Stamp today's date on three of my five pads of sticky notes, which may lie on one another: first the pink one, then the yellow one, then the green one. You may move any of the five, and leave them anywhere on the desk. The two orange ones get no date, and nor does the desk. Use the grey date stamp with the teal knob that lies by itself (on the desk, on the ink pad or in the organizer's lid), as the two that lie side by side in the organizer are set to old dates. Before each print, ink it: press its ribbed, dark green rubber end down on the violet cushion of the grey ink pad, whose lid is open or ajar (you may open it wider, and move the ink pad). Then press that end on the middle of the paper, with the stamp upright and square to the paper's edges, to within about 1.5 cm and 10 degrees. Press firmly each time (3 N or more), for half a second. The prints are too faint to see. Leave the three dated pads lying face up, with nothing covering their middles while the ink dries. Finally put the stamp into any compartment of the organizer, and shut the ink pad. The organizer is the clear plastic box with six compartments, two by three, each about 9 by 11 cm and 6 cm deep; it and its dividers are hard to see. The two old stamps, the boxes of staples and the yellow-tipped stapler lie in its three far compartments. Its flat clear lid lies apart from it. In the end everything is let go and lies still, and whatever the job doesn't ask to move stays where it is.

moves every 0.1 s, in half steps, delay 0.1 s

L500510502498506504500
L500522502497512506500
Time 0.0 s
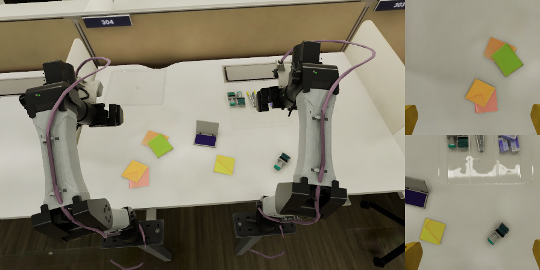C557 R554640367497588548600499508095 L419642355498589546600499506094

L502564498489524511500
L505596495482532514500
L507624489476538515500
L509632489476542515500
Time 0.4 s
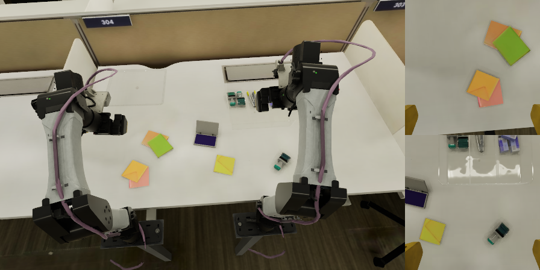C557 R554640367497588548600499508095 L420658353500594533600502495094

L511636489478542516500
L511640489478544516500
L511636491478540514500
L509636493476538513500
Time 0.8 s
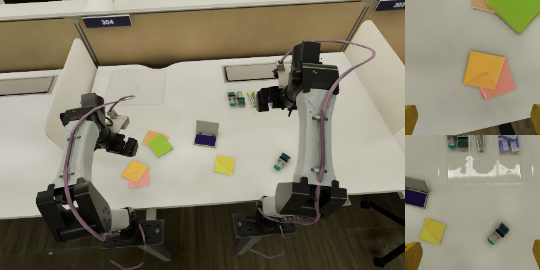C557 R554640367497588548600499508095 L423683348501599516597503474094

L507614493479532510500
L507594493481526508500
L505564493487518505500
L505548491490514503500
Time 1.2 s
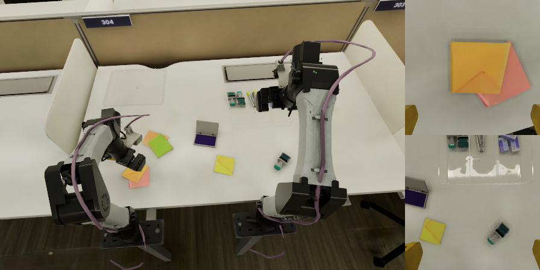C557 R554640367497588548600499508095 L425701345500600502592501461094

L503526492492508501500
L503512494494506501500
L502504496
L503502494
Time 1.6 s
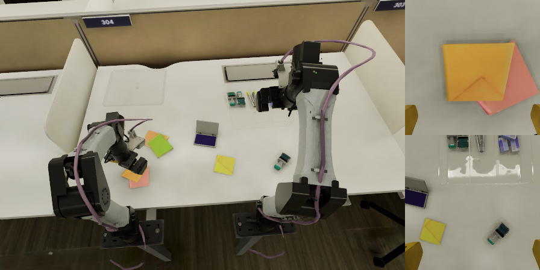C557 R554640367497588548600499508095 L425704345499600501591501459094

L503502492
L503502492
L503502492
L503500494
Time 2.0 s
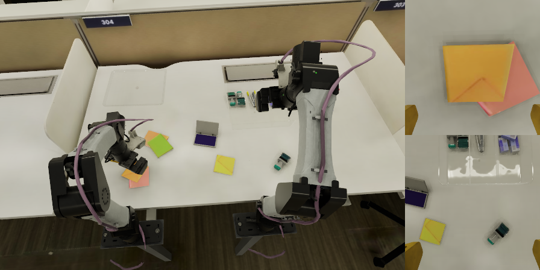C557 R554640367497588548600499508095 L425704345499600500591501458094

L503500494
L501498494
L500498496
hold
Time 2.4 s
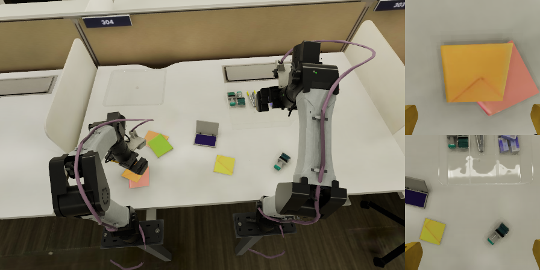C557 R554640367497588548600499508095 L425704344499600500591501458094

hold
hold
hold
hold
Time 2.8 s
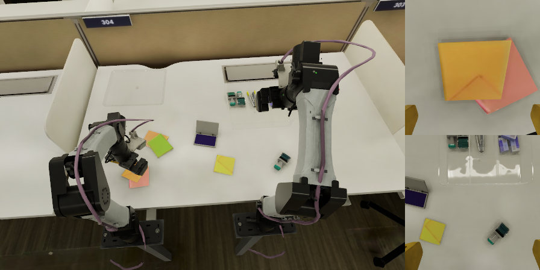C557 R554640367497588548600499508095 L425704344499600499591500458094

hold
L500514516508500501500
L501530528512502501500
L503554529512502501500
L506574519508504501500
L505566505502502500500
L504548497500502500500
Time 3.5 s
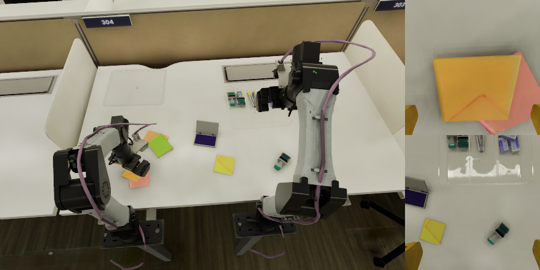C557 R554640367497588548600499508095 L426713345499600499590501456094

L500524502
L500514504
L500510502
L500508500
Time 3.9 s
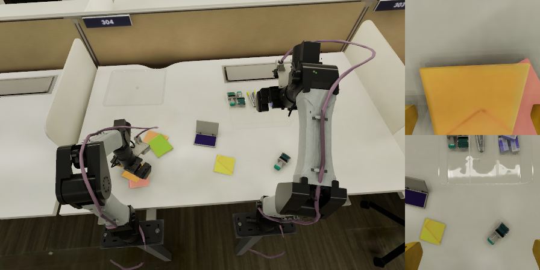C557 R554640367497588548600499508095 L426715346499600500590501456094

L500508498
L500508496
L500508496500500500473
L500504498500500500473
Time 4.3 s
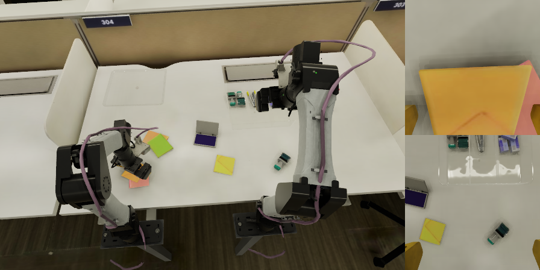C557 R554640367497588548600499508095 L426716345499600500590501456082

L500502502500500500486
L500500502500500498494
L500500500500500498494
L500500500500500500494
L502500500500500500504
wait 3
L501480492496502500500
L500462484492506497500
L459446509494508497500
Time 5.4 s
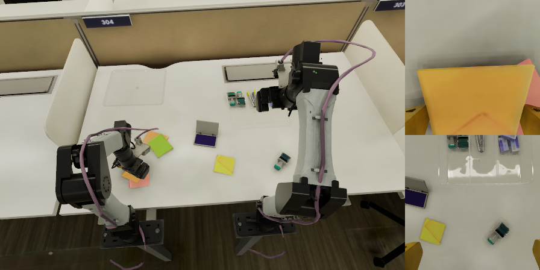C557 R554640367497588548600499508095 L426716344499600498589500455074

L417434536500508498500
L382448564508502501500
L373476567506500501500
L417520540502500500500
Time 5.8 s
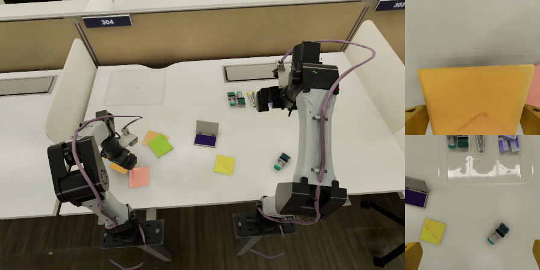C557 R554640367497588548600499508095 L410708354498600502590503457074

L455544523500500500500
L490542503498502500500
L500534496498502498500
L503518494
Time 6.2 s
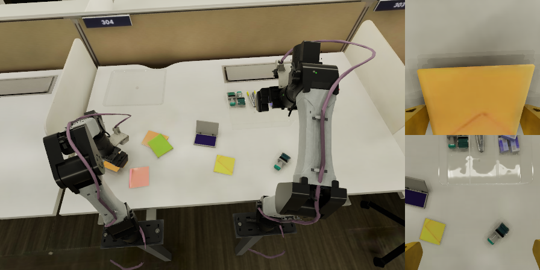C557 R554640367497588548600499508095 L404715355499600499591501458074

L500506498
hold
hold
hold
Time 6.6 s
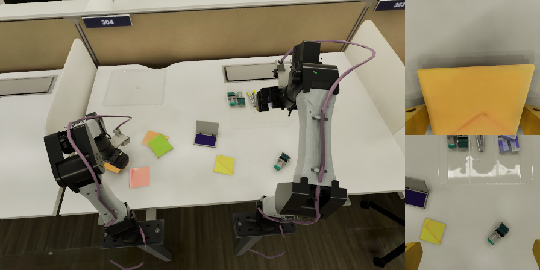C557 R554640367497588548600499508095 L405716355499600500591501458074

hold
hold
L502500498500500500514
L502500500500500500511
L502500500500500500507
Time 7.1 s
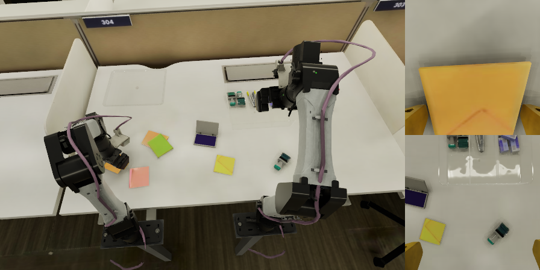C557 R554640367497588548600499508095 L405716355499600500590501457085

hold
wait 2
L505472491494494497500
L509446479491488495500
L534414470494462497509
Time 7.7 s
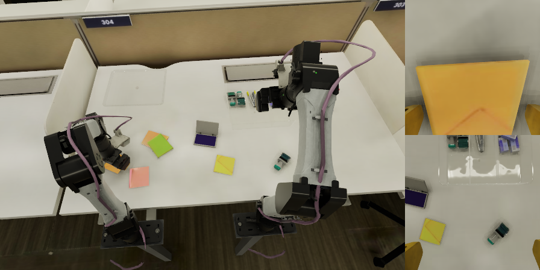C557 R554640367497588548600499508095 L405715353500600497591498458085

L556386468502436502509
L592412457505416505506
L616456443506404503500
L613502429498416498500
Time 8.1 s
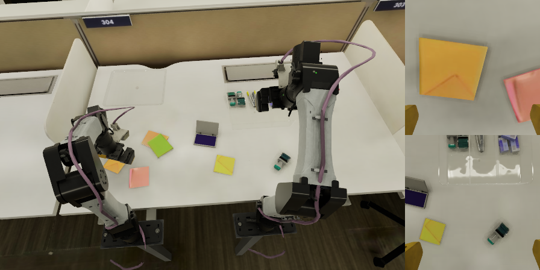C557 R554640367497588548600499508095 L417702350498600502599502485094

L597518429494428497500
L562512457498450500500
L539508476502470500500
L517502494504480500500
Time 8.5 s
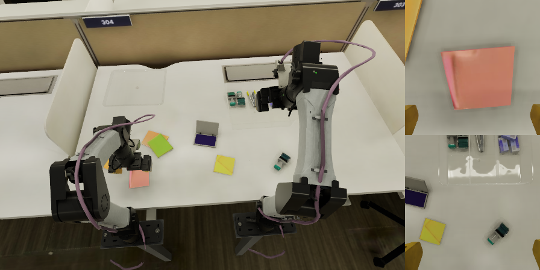C557 R554640367497588548600499508095 L431706339500600497600501508094

L506498501506488503500
L501494506506492503500
L499494506506494503500
L498494504504496502500
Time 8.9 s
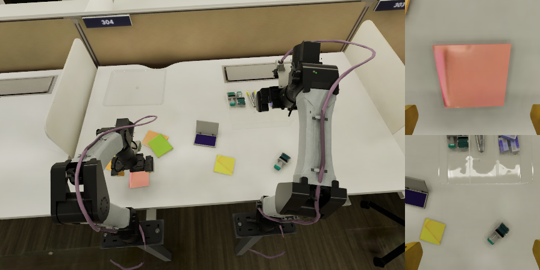C557 R554640367497588548600499508095 L431706339500600497599501513094

L498494504504496502500
L498494504
L498496502
hold
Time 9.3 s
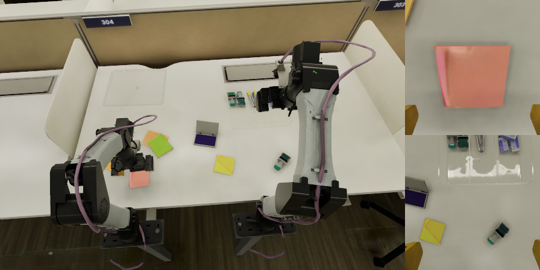C557 R554640367497588548600499508095 L431706339500600499599500514094

hold
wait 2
L497514512506500503500
L497530522510502503500
L496552518508502503500
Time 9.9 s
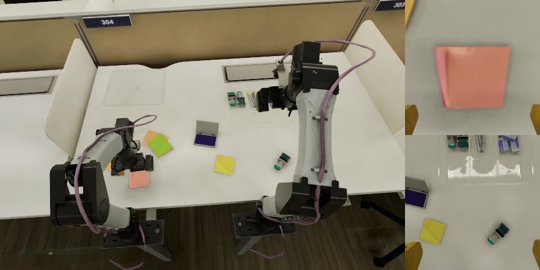C557 R554640367497588548600499508095 L431707340499600500599501514094

L497566512
L498560500498502502500
L499546494494502501500
L498524500
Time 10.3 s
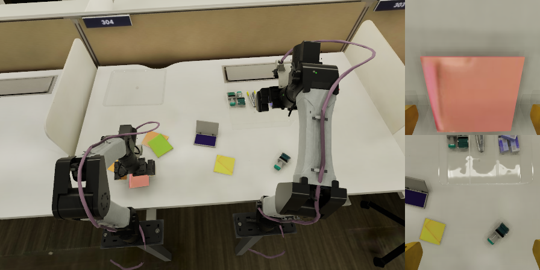C557 R554640367497588548600499508095 L431715339499600499599501514094

L498514502
L498510498
L498510496
L498510496
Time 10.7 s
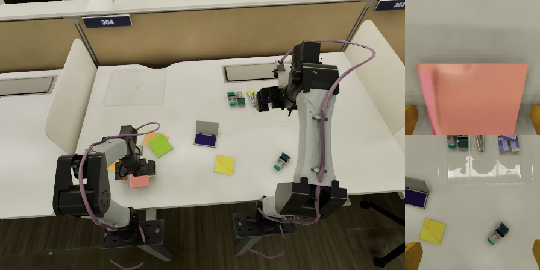C557 R554640367497588548600499508095 L431716340498600500599501514094

L498508496
L498504498498500500473
L500502498500500500473
L498502498500500500486
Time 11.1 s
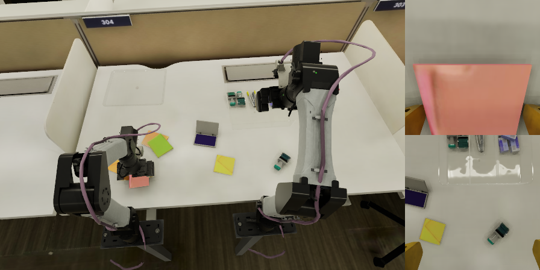C557 R554640367497588548600499508095 L431717339499600499599502514077

L498502498498500500491
L498502498498500500491
L500502498498500500491
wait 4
L501482490496504500505
L502464480492506499500
L541450479494536499500
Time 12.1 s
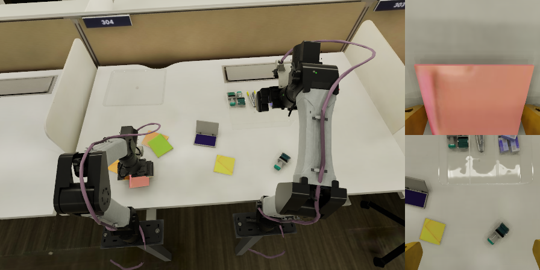C557 R554640367497588548600499508095 L431717338499600497599502513077

L580436487500564500500
L623438501506594497500
L639450502509604495500
L635470502509596493500
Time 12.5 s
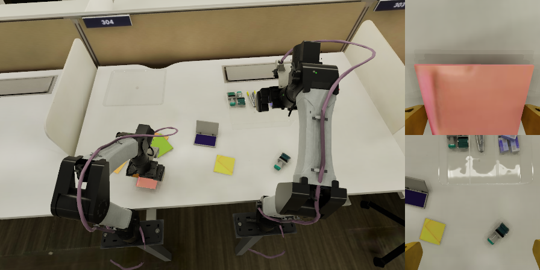C557 R554640367497588548600499508095 L448710337497600498595502470077

L627484503509588493500
L584512508507554493500
L550534516507526493500
L521532513505508495500
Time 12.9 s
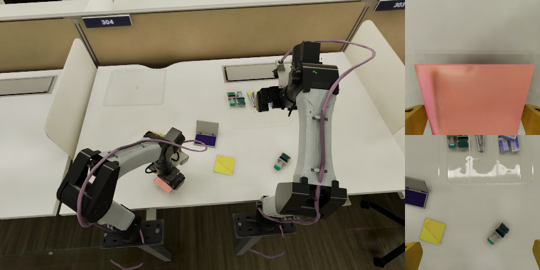C557 R554640367497588548600499508095 L463713335498600500578502437077

L508526501500502496500
L506508501
L507498505
L509494507
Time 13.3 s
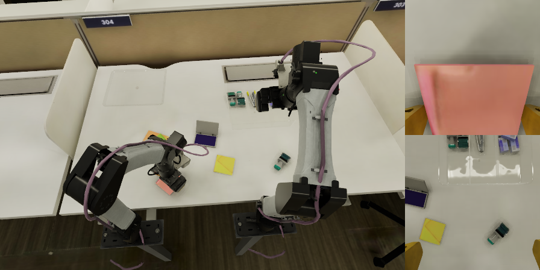C557 R554640367497588548600499508095 L463717335497600499578502437077

L509494505
L508494503
L508494503
L506494503
L506494503
L506494503
L506494503
L504494502
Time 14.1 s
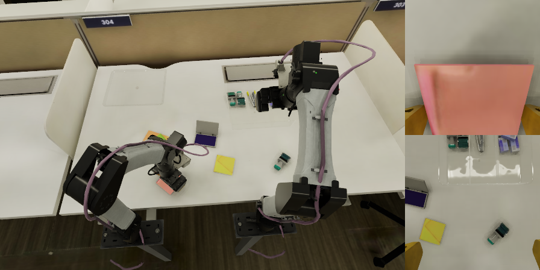C557 R554640367497588548600499508095 L463717335498600499578501437077

L503494504
L503496504
hold
hold
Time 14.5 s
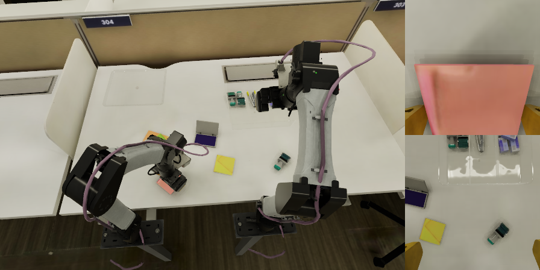C557 R554640367497588548600499508095 L464716335499600500578501437077

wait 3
L502498502500500500514
L500498502500500500511
L500498502500500500506
hold
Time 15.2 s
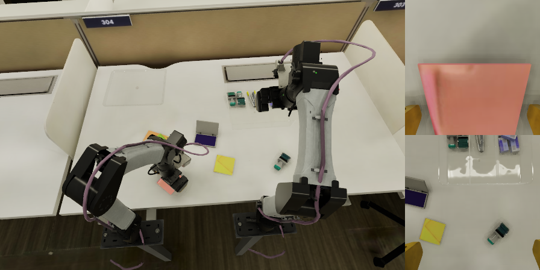C557 R554640367497588548600499508095 L464716335499600500577501437088

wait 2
L493480487496496503500
L487462476489492507500
L479432506491462505507
L473412537496432503507
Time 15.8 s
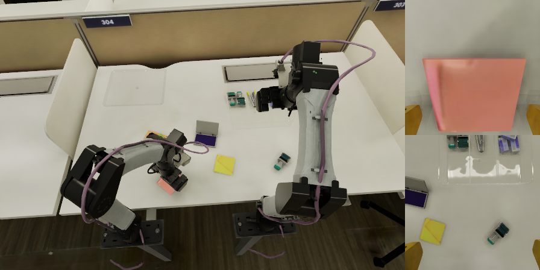C557 R554640367497588548600499508095 L464711336498600499579501439090

L463436574500400502500
L455470591500380502500
L447508586492372503500
L446524584485368504500
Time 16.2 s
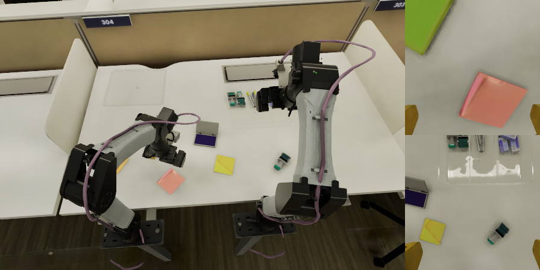C557 R554640367497588548600499508095 L458701353501600503599500486094

L448520584488374503500
L451514587492378503500
L459514572494398503500
L465516554492416503500
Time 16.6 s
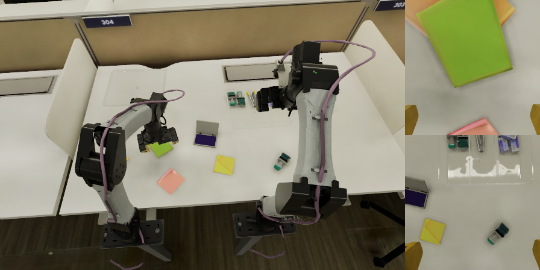C557 R554640367497588548600499508095 L451702369500600502590499543094

L474518531492442503500
L478518517492462501500
L484516502490476503500
L489516495490484503500
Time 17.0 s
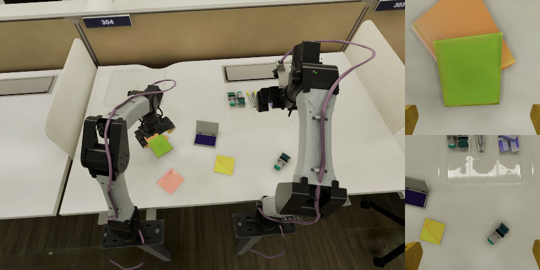C557 R554640367497588548600499508095 L448703375501600503579498561094

L491516491490490503500
L491518487492492503500
L491518489492492503500
L491518489492494503500
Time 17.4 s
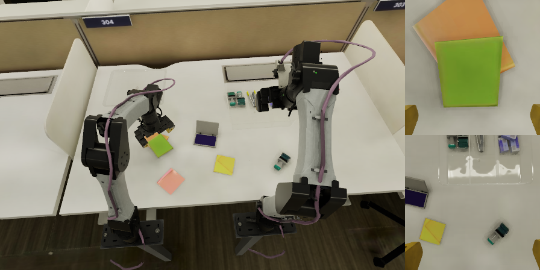C557 R554640367497588548600499508095 L448703375501600502578498563094

L491518489492494503500
L493512491494496503500
L495506493
L497502496
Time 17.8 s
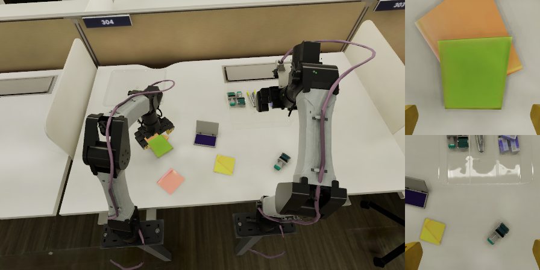C557 R554640367497588548600499508095 L448705374500600499576501565094

L497502496
L496502498
L496502498
L498502498
